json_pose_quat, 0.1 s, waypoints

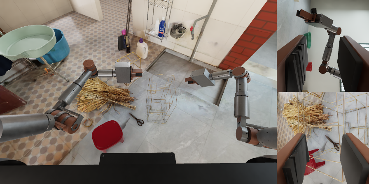R 691 -362 577, 38 58 -72, -8 -75 -65, 29. L 661 -18 693, 4 -100 -3, 0 -3 100, 26. Base. Camera 155 -2 1235, 56 -1 -83, -1 -100 0
{"right": {"position": [0.691, -0.362, 0.577], "rotation": [0.334, -0.921, 0.105, -0.170], "gripper": 0.029}, "left": {"position": [0.661, -0.018, 0.693], "rotation": [0.696, 0.718, 0.014, 0.012], "gripper": 0.026}, "base": [0.000, 0.000, 0.000]}

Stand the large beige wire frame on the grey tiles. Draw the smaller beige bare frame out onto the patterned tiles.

{"right": {"position": [0.691, -0.362, 0.555], "rotation": [0.335, -0.921, 0.104, -0.170]}, "left": {"position": [0.661, -0.018, 0.670], "rotation": [0.695, 0.719, 0.017, 0.013], "gripper": 0.027}, "base": [0.000, 0.000, 0.001]}
